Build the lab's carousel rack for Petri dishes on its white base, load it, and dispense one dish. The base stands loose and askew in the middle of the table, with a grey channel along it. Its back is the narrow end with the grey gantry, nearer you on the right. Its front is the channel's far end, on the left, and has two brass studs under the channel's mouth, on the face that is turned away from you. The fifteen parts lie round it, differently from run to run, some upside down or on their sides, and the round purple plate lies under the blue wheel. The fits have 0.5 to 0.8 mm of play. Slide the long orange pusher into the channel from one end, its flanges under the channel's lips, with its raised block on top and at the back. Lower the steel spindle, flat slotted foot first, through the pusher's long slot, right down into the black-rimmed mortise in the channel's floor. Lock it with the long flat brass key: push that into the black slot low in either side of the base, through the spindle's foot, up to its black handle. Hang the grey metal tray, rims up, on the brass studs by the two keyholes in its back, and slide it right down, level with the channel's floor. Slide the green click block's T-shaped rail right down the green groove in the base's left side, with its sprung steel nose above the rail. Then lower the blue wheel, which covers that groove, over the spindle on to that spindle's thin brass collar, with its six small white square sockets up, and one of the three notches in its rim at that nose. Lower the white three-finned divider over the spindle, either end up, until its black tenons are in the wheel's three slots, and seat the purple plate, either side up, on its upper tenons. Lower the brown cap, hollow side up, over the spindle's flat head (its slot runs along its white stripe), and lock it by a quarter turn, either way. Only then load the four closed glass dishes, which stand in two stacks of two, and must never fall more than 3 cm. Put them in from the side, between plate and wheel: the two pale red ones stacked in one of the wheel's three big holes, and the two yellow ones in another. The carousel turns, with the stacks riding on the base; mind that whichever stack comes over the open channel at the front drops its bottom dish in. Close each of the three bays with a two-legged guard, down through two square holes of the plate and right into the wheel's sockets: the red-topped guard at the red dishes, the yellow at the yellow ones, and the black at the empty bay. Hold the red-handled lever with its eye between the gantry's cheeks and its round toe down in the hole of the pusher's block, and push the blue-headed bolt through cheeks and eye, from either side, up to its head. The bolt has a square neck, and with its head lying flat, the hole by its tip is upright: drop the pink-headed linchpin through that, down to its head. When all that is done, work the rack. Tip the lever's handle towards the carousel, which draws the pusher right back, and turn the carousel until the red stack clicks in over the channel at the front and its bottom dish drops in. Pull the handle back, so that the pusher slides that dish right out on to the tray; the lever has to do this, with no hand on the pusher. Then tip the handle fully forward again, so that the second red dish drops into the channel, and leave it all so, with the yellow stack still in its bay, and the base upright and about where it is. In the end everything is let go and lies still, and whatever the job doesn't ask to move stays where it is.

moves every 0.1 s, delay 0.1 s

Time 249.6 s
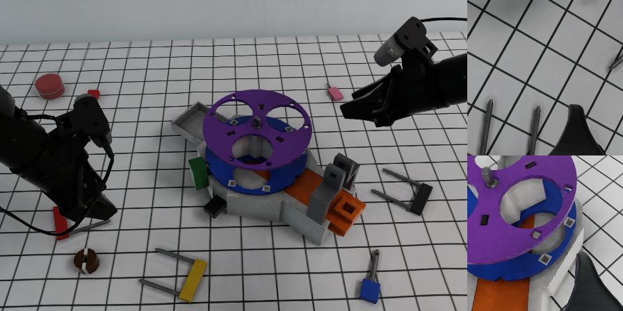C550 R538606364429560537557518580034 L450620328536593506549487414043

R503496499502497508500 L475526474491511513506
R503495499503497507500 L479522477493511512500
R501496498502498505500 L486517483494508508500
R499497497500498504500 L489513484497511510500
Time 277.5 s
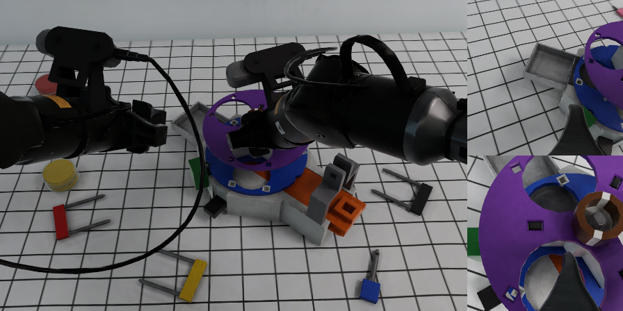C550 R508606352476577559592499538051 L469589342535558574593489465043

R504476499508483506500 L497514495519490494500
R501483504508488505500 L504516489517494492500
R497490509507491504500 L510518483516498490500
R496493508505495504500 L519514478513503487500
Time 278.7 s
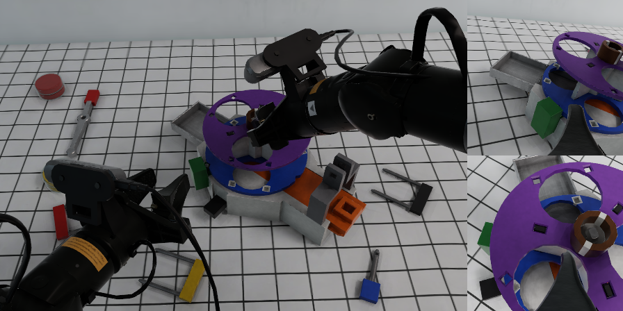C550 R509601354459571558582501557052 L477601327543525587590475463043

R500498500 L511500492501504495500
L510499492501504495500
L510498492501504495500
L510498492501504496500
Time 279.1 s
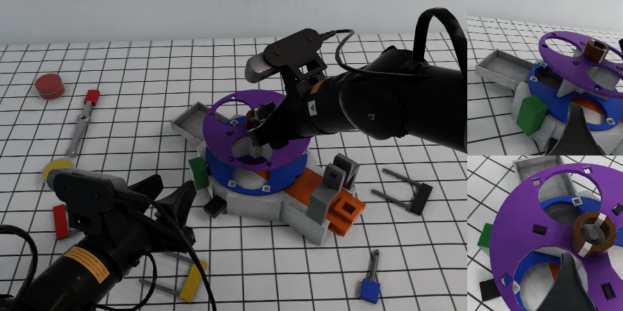C550 R509601354459571558582501557052 L479601325546522586587471461043

L508499494501503497500
L506499496501502498500
L505499498
L504500499
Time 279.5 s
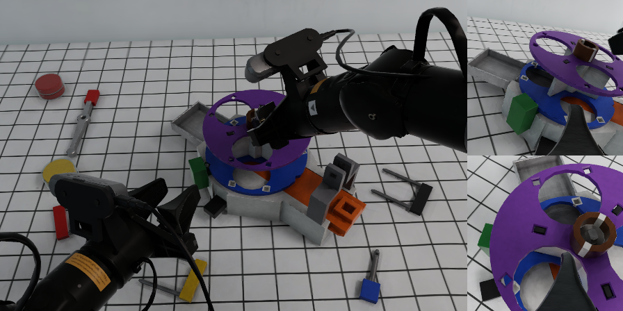C550 R509601354459570558582501557052 L480601324548520585586470459043

L504500499
L504500499
L503500499
L501500500
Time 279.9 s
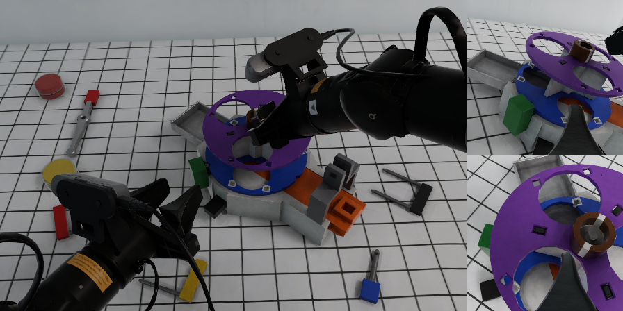C550 R509601354459570558582501557052 L481601324549520585585469458043

hold
hold
hold
hold
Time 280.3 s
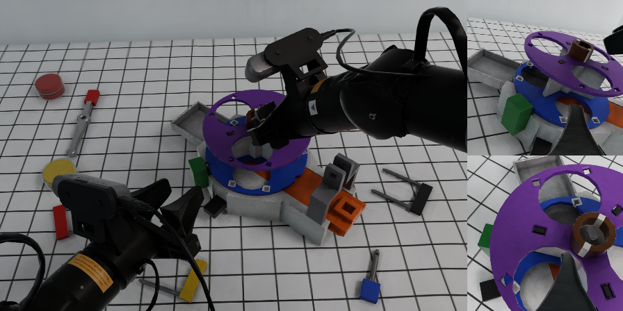C550 R509601354459570558582501557052 L481601324549520585585469458043

R496505506
R492510512
R491512515
R491514514
R492512512
R493510511
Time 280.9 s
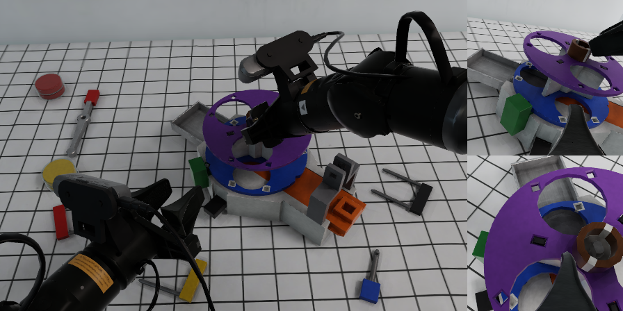C550 R506605357459571558582501557052 L481601324549520585585469458043

R493509510
R495507508
R495507508
R495507508
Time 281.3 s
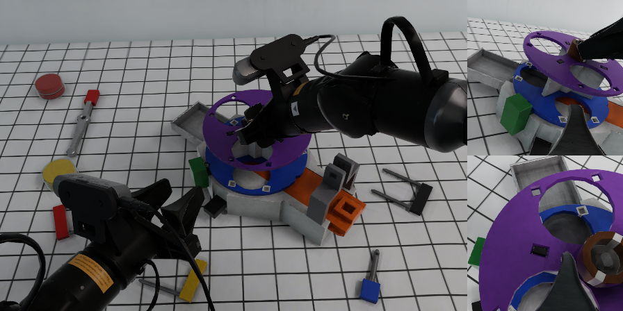C550 R505607359459571558582501557052 L481601324549520585585469458043

R495507508
R496506506
R497504504
R498503504
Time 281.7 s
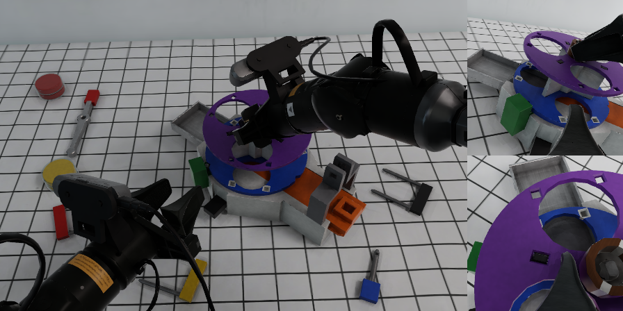C550 R504608360459571558582501557052 L481601324549520585585469458043

R498502503
R498502503
R499502502
R499501502501500500460
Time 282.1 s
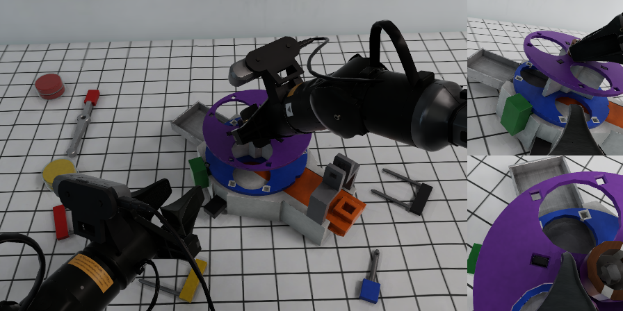C550 R504609361459571558582501557052 L481601324549520585585469458043

R499500501501500500460
R500500500501500500462
R500500500501500499470
R500500499500500499470
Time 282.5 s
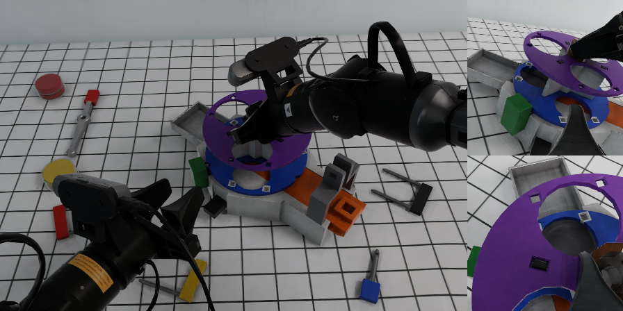C550 R503609361459570558582501557032 L481601324549520585585469458043

R500500499500500500470
hold
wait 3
R499500498500501500490
R499500498500503500490
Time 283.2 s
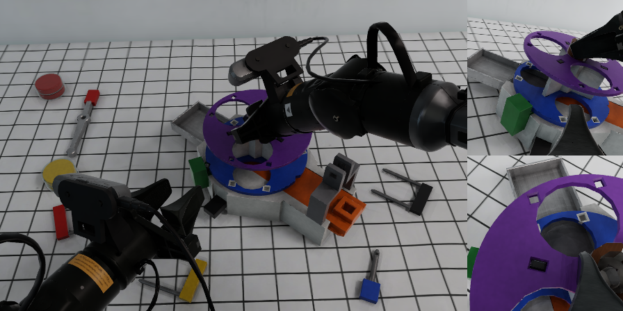C550 R504609361459570559582501557032 L481601324549520585585469458043

R500500498500506500490
R500501498500509500490
R501501498500512500490
R502501499499514499490
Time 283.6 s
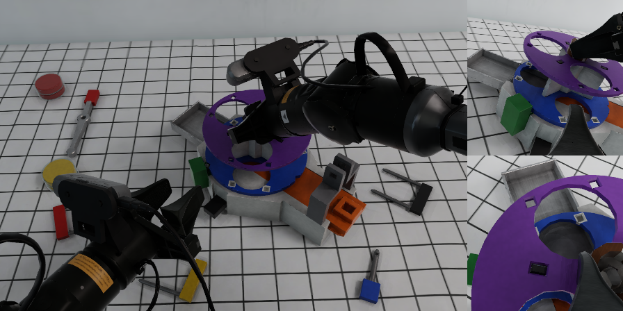C550 R504609361464569562587501549032 L481601324549520585585469458043

R503501500499517499490
R503501500499519499490
R503500501499521500490
R504500501500521499490
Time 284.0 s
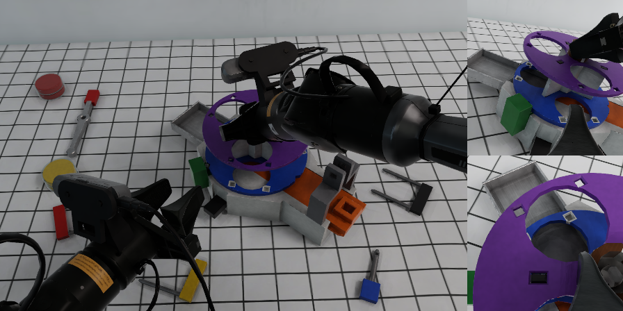C550 R504609361476570568595502532032 L481601324549520585585469458043

R504500500500522499490
R504500500500522499490
R504500500500522499490
R504500499499522499490
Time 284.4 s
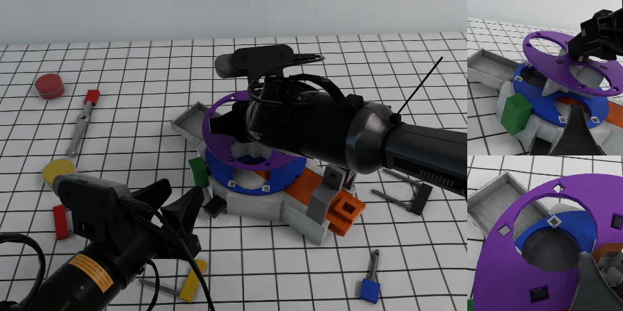C550 R504609361492569572600502509032 L481601324549520585585469458043

R505500499499521499490
R505500499499520499490
R504499498500516499490
R504499498500513498490
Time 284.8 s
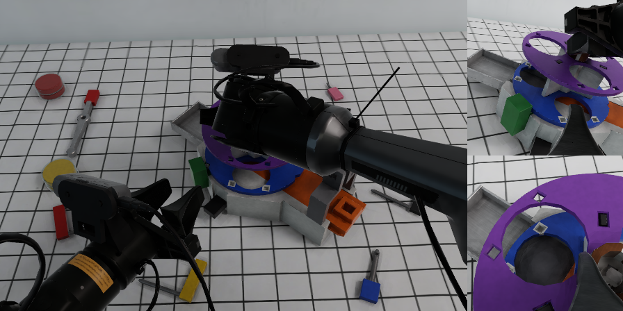C550 R504609361507570571599502488032 L481601324549520585585469458043

R503500498500508498490
R503500499500505498490
R503500499500503498490
R503499499
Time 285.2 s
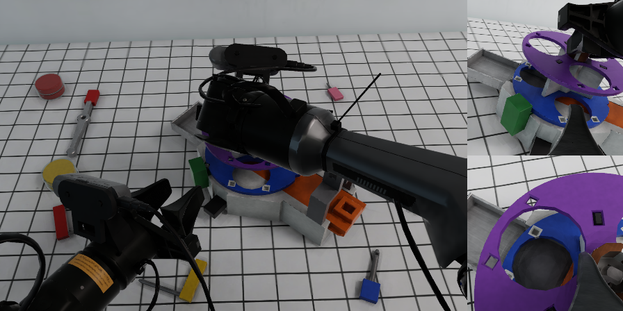C550 R504609361511570571599502483032 L481601324549520585585469458043

R502499499
R502499499
R502499499
R502499499
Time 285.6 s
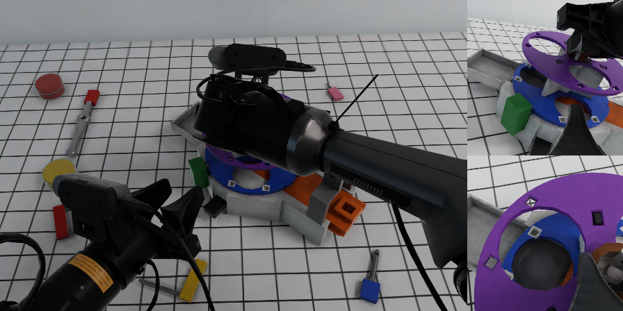C550 R504609361512570571598502482032 L481601324549520585585469458043

hold
hold
hold
hold
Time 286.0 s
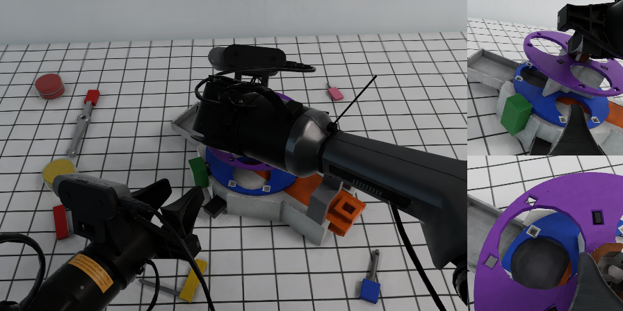C550 R505609361512570571598501482032 L481601324549520585585469458043

hold
R500500501500500500514
R500500501500500500512
R500500500500500500510
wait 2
